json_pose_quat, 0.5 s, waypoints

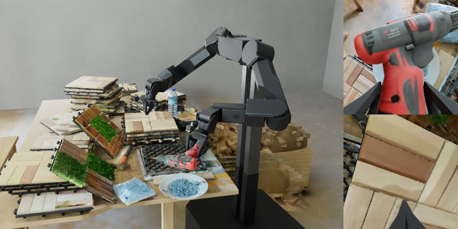R 462 -167 186, 21 -6 -98, 20 -97 11, 0. L 417 396 187, 50 23 -83, 42 -91 1, 57. Camera 984 1687 878, -32 -88 -34, -94 34 0
{"right": {"position": [0.462, -0.167, 0.186], "rotation": [0.043, 0.988, 0.107, 0.102], "gripper": 0.000}, "left": {"position": [0.417, 0.396, 0.187], "rotation": [0.060, -0.935, -0.207, -0.283], "gripper": 0.057}}

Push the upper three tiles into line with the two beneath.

{"right": {"position": [0.522, -0.068, 0.176], "rotation": [0.150, 0.974, -0.160, 0.064]}, "left": {"position": [0.417, 0.396, 0.186], "gripper": 0.016}}
